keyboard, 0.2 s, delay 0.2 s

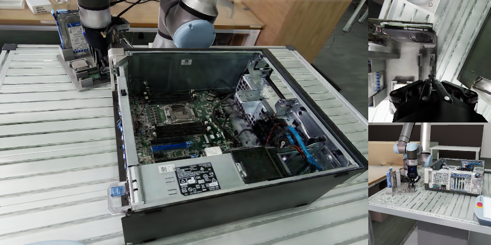R -186 461 592, 0 100 0, 60 0 -80, 2. Camera 489, 11 73 67, 99 -15 0

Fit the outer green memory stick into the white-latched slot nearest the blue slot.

> r4 x2
